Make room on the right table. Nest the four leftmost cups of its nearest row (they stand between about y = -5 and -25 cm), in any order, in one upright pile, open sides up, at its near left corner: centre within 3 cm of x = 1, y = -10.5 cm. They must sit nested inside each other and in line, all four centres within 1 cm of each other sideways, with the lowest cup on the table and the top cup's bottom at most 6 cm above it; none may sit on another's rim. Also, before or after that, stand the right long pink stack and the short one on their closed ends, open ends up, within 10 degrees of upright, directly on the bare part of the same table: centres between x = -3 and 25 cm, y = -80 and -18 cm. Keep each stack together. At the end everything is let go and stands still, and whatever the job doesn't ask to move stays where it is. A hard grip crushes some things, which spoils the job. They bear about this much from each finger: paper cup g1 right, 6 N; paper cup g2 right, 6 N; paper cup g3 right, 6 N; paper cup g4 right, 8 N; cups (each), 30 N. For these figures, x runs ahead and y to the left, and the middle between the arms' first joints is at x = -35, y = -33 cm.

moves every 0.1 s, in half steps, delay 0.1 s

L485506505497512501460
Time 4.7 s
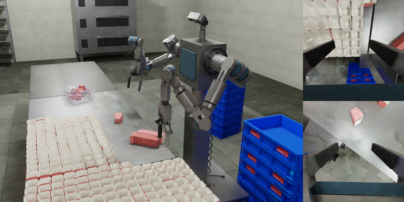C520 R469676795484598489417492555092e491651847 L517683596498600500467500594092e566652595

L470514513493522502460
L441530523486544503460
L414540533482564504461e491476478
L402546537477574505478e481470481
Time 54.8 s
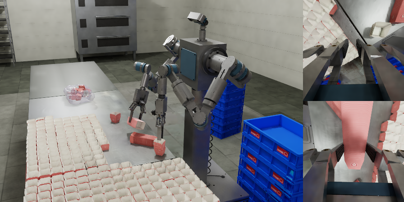C520 R474702706475592471413465465055e510668789 L514685619497599488530513594022e560644590

R502502511445548510500
R502502513442544507500e628544629
R503500514439540506500e633522639
R505500515439536504500
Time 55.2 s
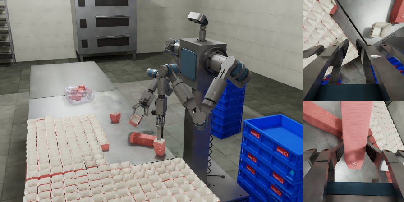C520 R474701708451569447413455522055e538681816 L514685619497599488530513594022e560644590

R506502513435532502500
R506502513434528502500
R507504515435520504500
R507506515436516507500
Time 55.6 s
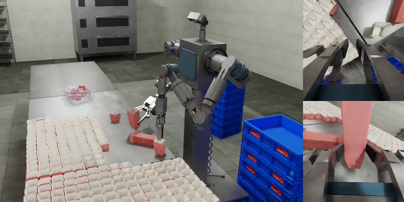C520 R474700710436538433424476560055e566677838 L514685619497599488530513594022e560644590

R509504512443510509500
R510502508452506510500
R504506506465504509500
R503514503477502505500
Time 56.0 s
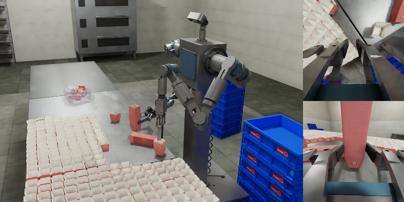C520 R475702712430507429429497570055e584672836 L514685619497599488530513594022e560644590

R500516500489500502500
R500518500
R498508499
hold
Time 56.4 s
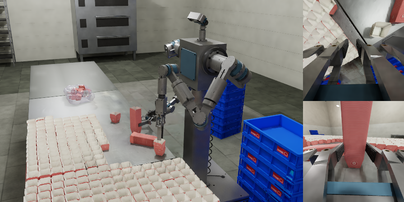C520 R476706713429501429429500571055e585673832 L514685619497599488530513594022e560644590

hold
hold
hold
R500500500500500500526
R500500500500500500526
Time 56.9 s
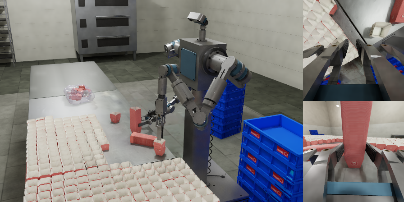C520 R476707713429501429429500571055e585673832 L514685619497599488530513594022e560644590

R500500500500500500519
hold
hold
hold
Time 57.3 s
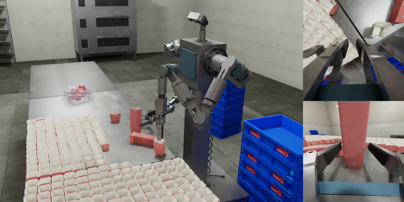C520 R476706713429501429429501571079e585672833 L514685619497599488530513594022e560644590

hold
R512496513
R523490523
R546480544
R562468563
R558464557
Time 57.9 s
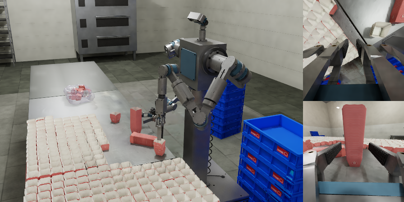C520 R482701719429500429429501571079e590668837 L514685619497599488530513594022e560644590

R547464547
R532472530
R520484520
R509494510
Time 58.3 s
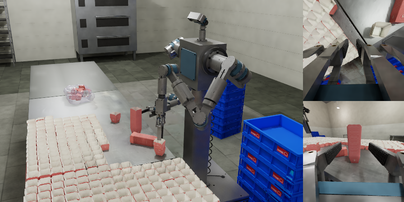C520 R491695727429500429429501571079e598660846 L514685619497599488530513594022e560644590

R503500503
hold
hold
hold
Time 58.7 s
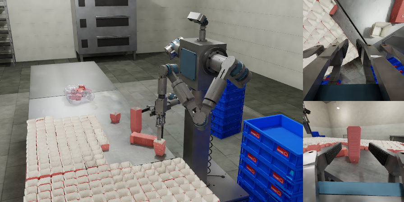C520 R491694728429500429429501571079e599659847 L514685619497599488530513594022e560644590

hold
hold
hold
hold
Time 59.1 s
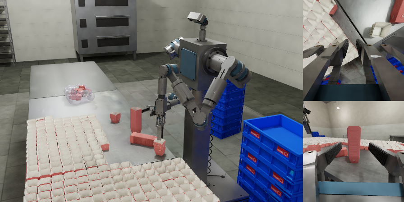C520 R491694728429500429429501571079e599659847 L514685619497599488530513594022e560644590

hold
hold
hold
hold
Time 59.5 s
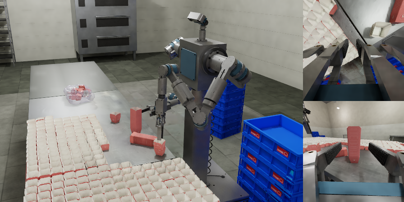C520 R491694728429500429429501571079e599659847 L514685619497599488530513594022e560644590

hold
hold
hold
hold
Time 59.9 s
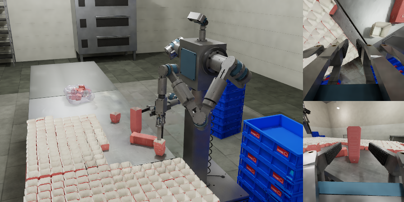C520 R491694728429500429429501571079e599659847 L514685619497599488530513594022e560644590

done
